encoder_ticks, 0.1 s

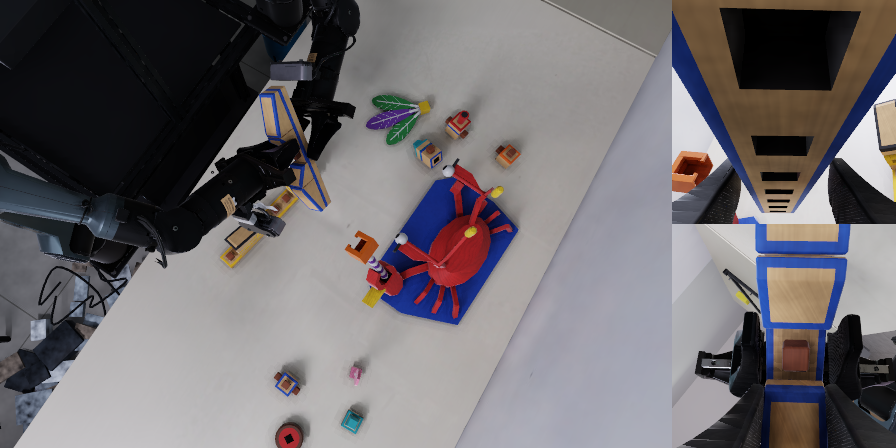R joints 28 84 -43 89 53 23, 230 -7 241, 11 92 -38, -79 -15 -59, 31. L joints -26 84 -29 61 -57 4, 246 16 208, 30 -93 -19, -80 -14 -58, 51. Camera 453 -195 964, -12 18 -98, 84 55 0
2362,3003,1558,3061,2652,2305,31,1754,3009,1716,2746,1403,2093,51

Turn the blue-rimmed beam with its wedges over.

2362,3003,1558,3061,2652,2305,0,1750,3002,1705,2732,1384,2099,52
